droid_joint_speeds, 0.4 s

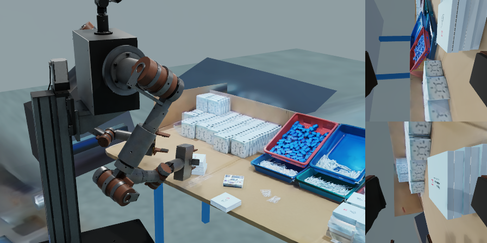R joints -125 97 73 -100 108 14 -37, 423 -77 103, 73 63 -24, -18 -17 -97, 70. L joints -38 -114 116 -101 49 -24 81, 368 102 116, 80 -59 -10, -8 6 -99, 72. Torso joints 581. Base. Camera -335 -1637 910, 39 86 -34, 91 -41 0

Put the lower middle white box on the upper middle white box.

[-0.55, 0.12, 0.44, -0.26, 0.59, 0.42, -0.57, 0.01, 0.00, 0.00, 0.00, 0.00, 0.00, 0.00, 0.00, 0.00, 0.000, 0.000, 0.000, 0.000]
